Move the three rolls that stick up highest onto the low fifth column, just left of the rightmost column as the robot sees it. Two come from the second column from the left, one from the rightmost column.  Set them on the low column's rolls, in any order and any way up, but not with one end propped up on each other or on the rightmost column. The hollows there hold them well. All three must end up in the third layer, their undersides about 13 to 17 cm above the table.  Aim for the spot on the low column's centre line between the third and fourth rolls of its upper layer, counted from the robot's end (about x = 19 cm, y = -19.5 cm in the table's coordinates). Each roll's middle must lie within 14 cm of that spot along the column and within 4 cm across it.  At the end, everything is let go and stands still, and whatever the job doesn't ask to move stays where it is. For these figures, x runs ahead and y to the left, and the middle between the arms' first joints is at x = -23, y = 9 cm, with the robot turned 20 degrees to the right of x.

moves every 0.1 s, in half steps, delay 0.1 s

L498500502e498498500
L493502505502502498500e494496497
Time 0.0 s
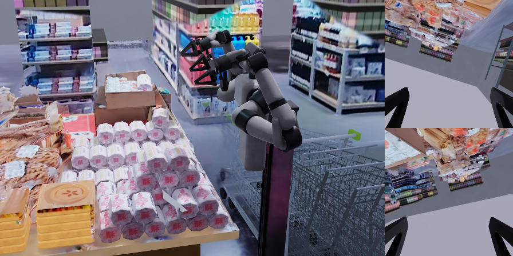C520 R488596763408539491498473404089e564641813 L500594641407537492520530407090e584640606

L486506515503506494500e490490495
L481508524505510490500e485484492
L476510534507514489500e479478490
L472514539507516487500e475474489
L469520547508516483500e473468489
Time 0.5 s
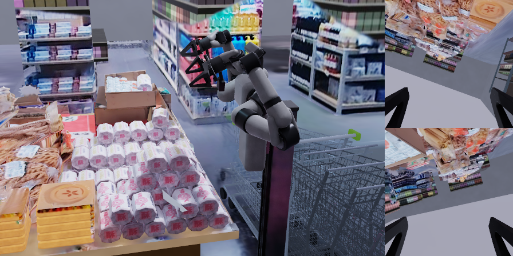C520 R488596763408539491498473404089e564641813 L494598647412547503515534407090e580636605

L466524553508518479500e469460489
L468528557509518475500e467456489
L470532559511518473500e465452490
L472536559511516471500e465450492
L474542558509514467500e464444494
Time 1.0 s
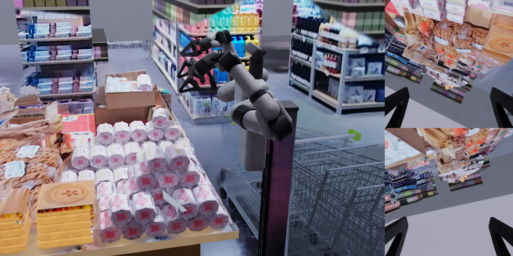C520 R488596763408539491498473404089e564641813 L485608660428566522510541409090e572626602

L476544558510512465500e466438499
L480548554510508463500e468436501
L483552547508504461500e469434505
L490550541508500461500e473432509
L493550533508494461500e477430512
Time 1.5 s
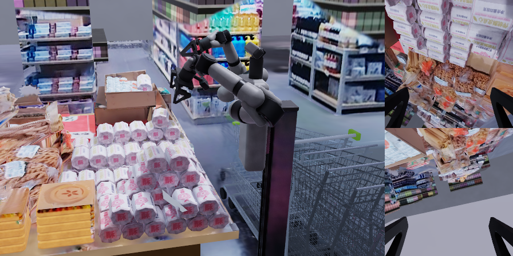C520 R488596763408539491498473404089e564641813 L480623672458584534521546414090e565612603

L496554524506490458500e480430516
L498550516506486460500e484430520
L500552504504478460500e490430523
L503550492504474462500e495432526
L506546484504472464500e499432528
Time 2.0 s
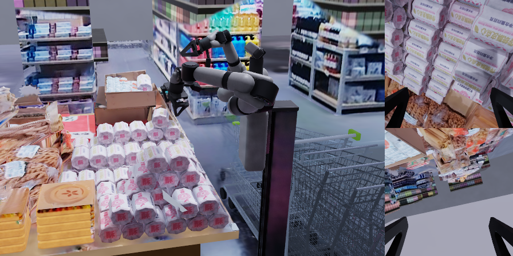C520 R488596763408539491498473404089e564641813 L480639675487592537551538423090e561596607

L504540476501466466500e503434530
L507536469501462468500e507436533
L510534459501460472500e512440535
L511528453500458476500e516444536
L511520449500456478500e520446536
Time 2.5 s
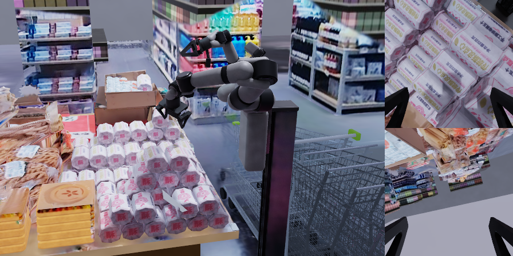C520 R488596763408539491498473404089e564641813 L482650667501592540581523445090e562583614

L514516445498456480500e522452538
L516512445498456484500e524456537
L518508446499456488500e526460537
L519504448499458490500e528464537
L519500448499460492500e527468535
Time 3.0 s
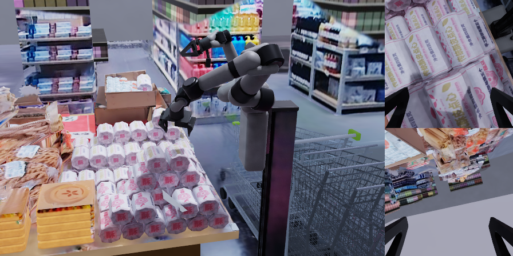C520 R488596763408539491498473404089e564641813 L488656651500591542599506486090e568571623

L519496454499464494500e525472533
L518496458499466494500e523476528
L518494464500470496500e521480526
L515496467500474498500e520484522
L513494475498480498500e516488518
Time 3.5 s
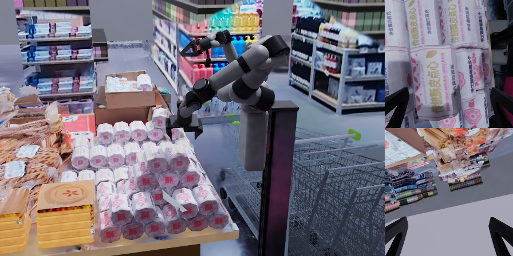C520 R488596763408539491498473404089e564641813 L492656642494590542599500513090e573566629

L508494483498486500500e513490513
L505494490500492500500e509494509
L502496496e504496504
L500496500
L500496500
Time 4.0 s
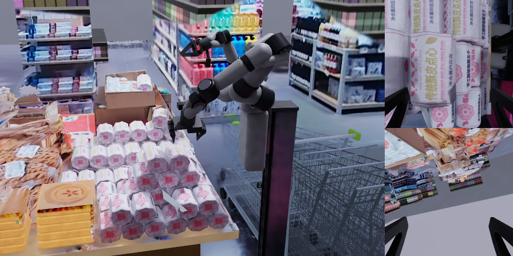C520 R488596763408539491498473404089e564641813 L494656638491590542598499522090e575565631

L500496500
L500496500
L498496500
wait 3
R490520501 L493510509497500514500
R478540500498502498500 L484522516493500527500
R466568503482514484500 L484532520492502537500
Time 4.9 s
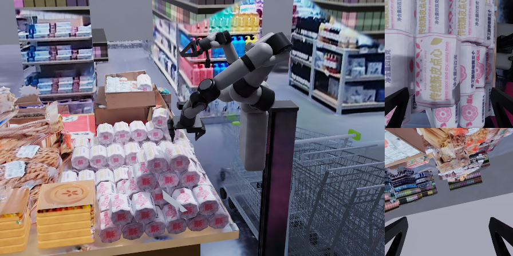C520 R486599763408539491498474403089e565642813 L492658640482590539597509523090e577567629

R459582504467526472500 L482528518492502541500
R463584506461530466500 L482532518492502541500
R469578507461532466500 L464526537493508550500e552598423
R474570503459532466500 L464524535497510534500
R476570500461530464500 L475532510499504514500
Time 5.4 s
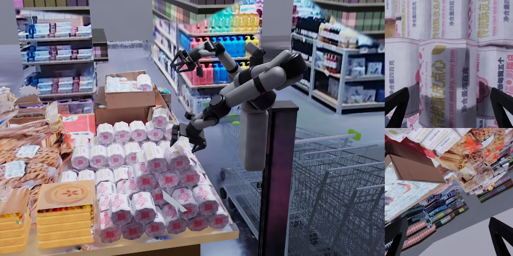C520 R478615764418557497468449420089e568645813 L489667643456583533589539521090e586579619

R480568500462530462500 L486540499
R482566500461530464500 L492544499
R482566500459530464500 L494534501e488532479
R482568498459530464500 L496528500e494530483
R482572500461530464500 L494508503
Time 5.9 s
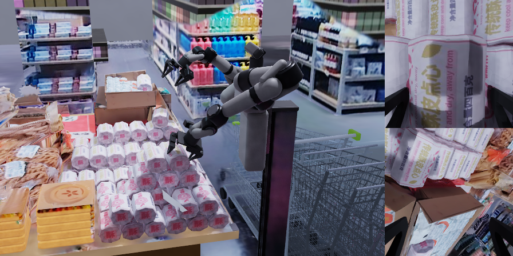C520 R471633765440580491429442460089e565643814 L486676642453582533588542521090e582586614

R482574502461530464500 L496500504
R479574506463526468500
R481572506466524474500 L500504500
R487556507480516484500 L500504500500500498491
R491542505491508491500 L500504500500500498491e508514497
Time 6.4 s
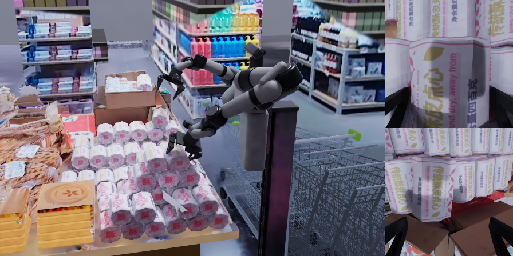C520 R467649767457587478412454490089e563641815 L485676643453582533588543520087e582587613

R494520503496502498500 L500502500500500500482e508514497
R496508502 L500498502498502500482
L502502502498502500482
L500502502500500500491
L500500502500500500491
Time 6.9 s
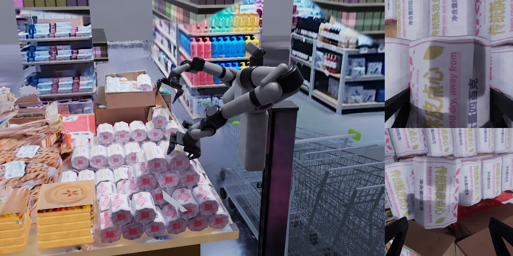C520 R466653767459588477410456493089e563642815 L485676643453582533588543520081e582589613

L502502500500500500491
hold
hold
hold
hold
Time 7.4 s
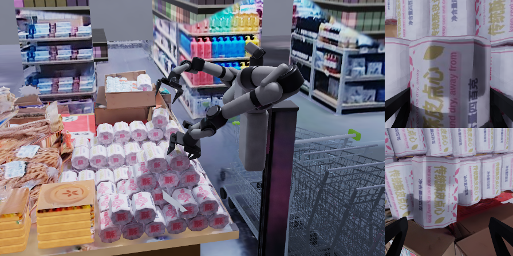C520 R466653767458588476410456494089e563642815 L485676643453582533588543520081e583588613

R499520494 L510484505
R495538487500502500500 L519464508
R496562483 L512452543
R492570481500502498500 L495444574
R491568489 L479460612
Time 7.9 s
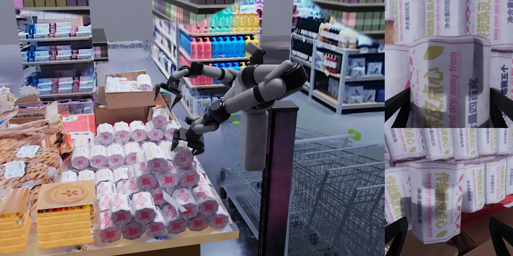C520 R464661765458587476411455495089e563642815 L489672647454583532589541520081e584587614

R492560495 L469478630
R492548499 L452480636501504506490
R494542497 L438476632501504510490
R494530497 L425482621501504508490
R496522500 L414490612e345538526
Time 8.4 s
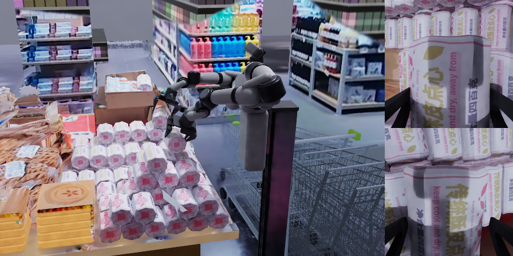C520 R462674764458588476410456496089e562643815 L480669676454583531589541521081e564598610

R498512500e496512502 L400494596e357532546
R500504500e496512502 L396486594499502506490
R498486498 L392480594503502506490
R500490500 L394486590504502504490
R502496500502500500491 L397494586
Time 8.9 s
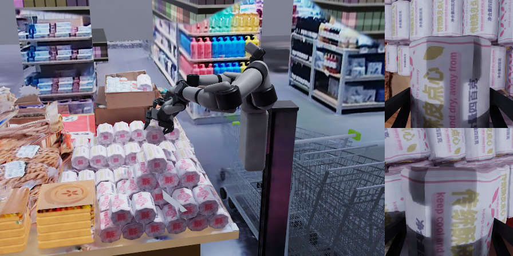C520 R461677763459588476410457496089e561644815 L452670700454583531589541521081e528609624

R502496500502500500491 L395492588
R500496500502502500482 L397488586
R502500500502500500482 L401490582
R500500500500500500482 L414506576
R500500500500500500491 L426518571504502504490
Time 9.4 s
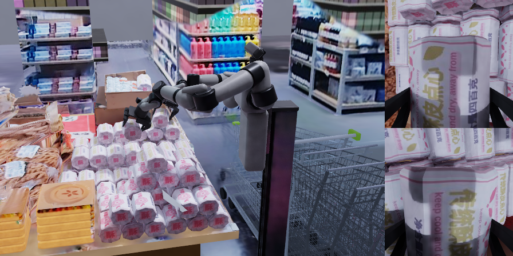C520 R461677764459588477410457496081e561644815 L429673715454583530588542521081e512615642

R500500500500500500491 L448538555
R500500500500500500491 L462548542
L475548526
L484546515
L491536509
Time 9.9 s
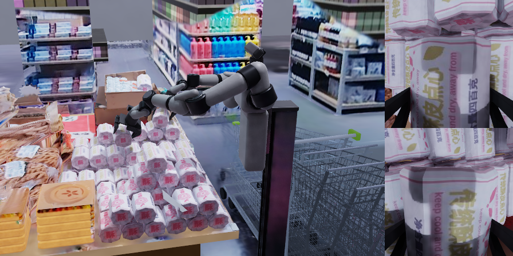C520 R461677764459588477410457496081e561644815 L419686723454583530589541521081e506623656

L493526511
L491512507
L491504507
L493500505
L494496503
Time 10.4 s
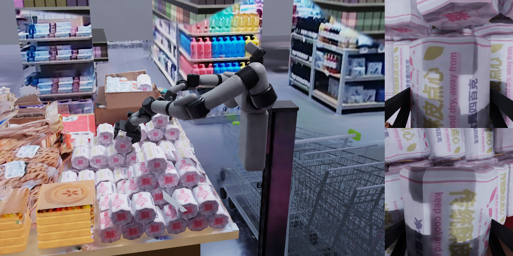C520 R461677764459588477410457496081e561644815 L418692724453583531588542520081e506627658

L496496504
L496496504
L496494504
L496494502
L498496502
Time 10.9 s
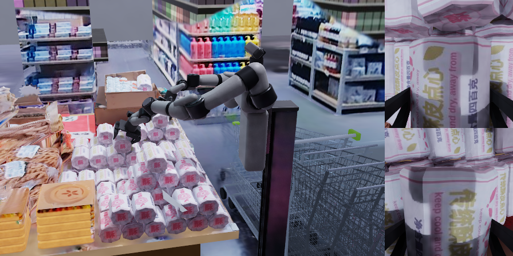C520 R462677764459588477410457496081e561644815 L418693725453582531588543520081e506628658

L498496502
L498496500
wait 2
L500500498500500500514
L500500498500500500511
L500500498500500500509
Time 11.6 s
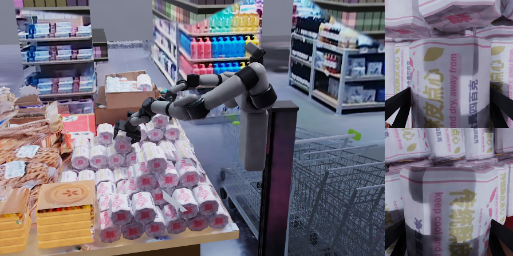C520 R462677764459588477410457496081e561644815 L418692725452582532588543521086e506628658

hold
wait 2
L506482501
L510460503
L519426494
L526408481
